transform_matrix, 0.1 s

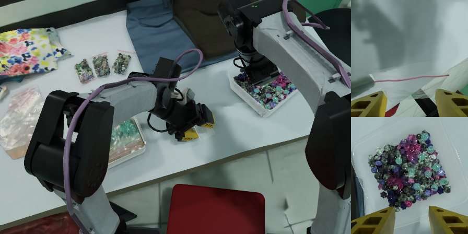R 405 -120 149, 27 -28 -92, -93 -34 -17, 34. L 290 28 41, -8 -62 -78, 29 -77 57, 49. Camera -4 -2 745, 42 13 -90, 5 -99 -12
right matrix: 0.266 -0.926 0.269 0.405 -0.898 -0.340 -0.281 -0.120 0.352 -0.167 -0.921 0.149; gripper: 0.034
left matrix: 0.952 0.294 -0.083 0.290 0.183 -0.767 -0.615 0.028 -0.245 0.570 -0.784 0.041; gripper: 0.049

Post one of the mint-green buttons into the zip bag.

right matrix: 0.266 -0.926 0.270 0.405 -0.897 -0.340 -0.283 -0.120 0.353 -0.167 -0.921 0.149; gripper: 0.033
left matrix: 1.000 0.018 0.024 0.302 0.030 -0.691 -0.723 0.023 0.004 0.723 -0.691 0.072; gripper: 0.044
